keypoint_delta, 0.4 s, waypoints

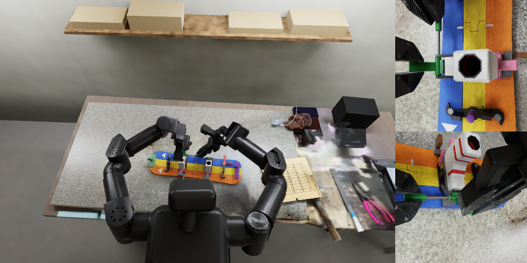R 7 1281 638, -62 78 -13, 12 25 96, 10. L -80 1257 670, 3 98 19, -99 1 13, 15. Camera 1344, 0 85 53, 100 0 0

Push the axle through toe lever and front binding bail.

R495499501503505508500500488 L500501499515499497485500501
